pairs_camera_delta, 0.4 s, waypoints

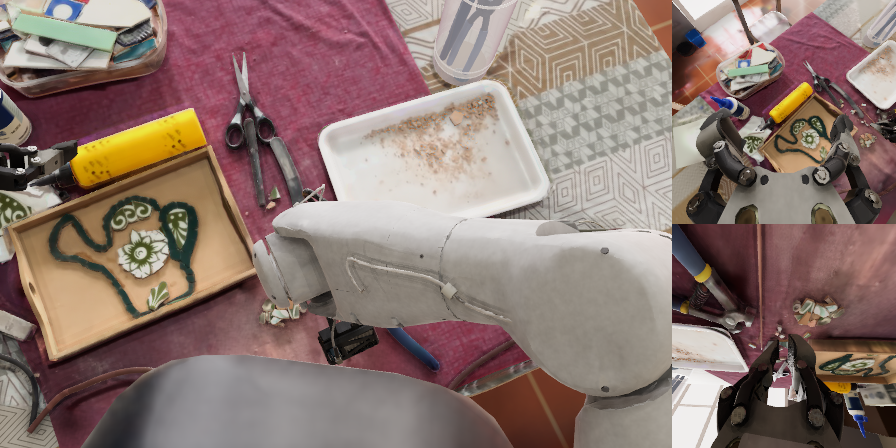R -48 69 915, -8 16 98, -90 41 -14, 11. L -345 -108 737, 27 -57 77, 94 32 -9, 120. Camera 932, 0 -32 -95

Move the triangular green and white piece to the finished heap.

R: position x=-20 y=+36 z=-3 rotation rx=-0.1 ry=-0.4 rz=-0.4 grip=-11
